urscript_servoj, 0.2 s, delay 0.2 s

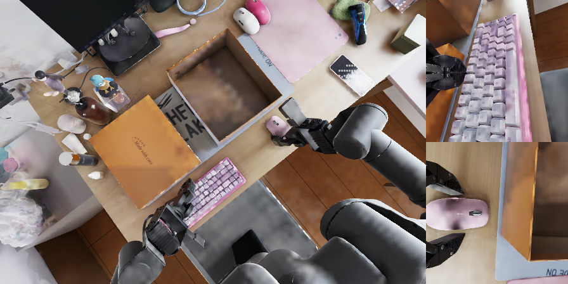R joints 49 -40 -31 -135 -63 69 -15, 210 -393 10, 31 3 -95, 9 -100 0, 75. L joints -9 42 -51 -125 -84 -29 -50, 262 -17 31, 30 -50 -82, 15 87 -47, 0. Camera 242 -98 898, 10 -8 -99, -62 -79 0
servoj([0.8594, -0.6903, -0.5324, -2.3479, -1.0930, 1.1982, -0.2632]) # right
rq_move(78) # right
servoj([-0.1484, 0.7305, -0.8985, -2.1814, -1.4736, -0.5059, -0.8785]) # left
rq_move(255) # left

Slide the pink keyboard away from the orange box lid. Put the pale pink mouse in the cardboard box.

servoj([0.8562, -0.6921, -0.5318, -2.3453, -1.0985, 1.2037, -0.2660]) # right
rq_move(178) # right
servoj([-0.0320, 0.7747, -0.9387, -2.2787, -1.5559, -0.4555, -0.8961]) # left
